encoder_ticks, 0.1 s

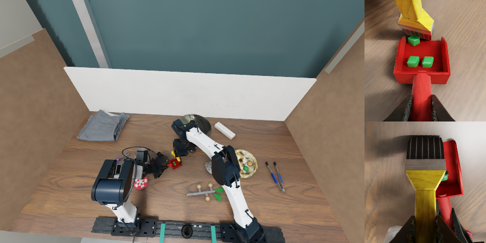R joints 38 134 119 -68 -16 111, 357 81 93, -7 29 -96, -96 -29 -1, 17. L joints 0 97 27 15 44 44, 306 140 39, 43 -69 -59, -84 -54 1, 16. Camera -84 45 882, 67 1 -74, 5 -100 2
2476,3576,3404,1274,1866,3315,17,2051,3148,2355,2216,2550,2548,16

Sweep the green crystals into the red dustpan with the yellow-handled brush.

2502,3571,3403,1279,1814,3343,1,2051,3148,2355,2216,2550,2548,0
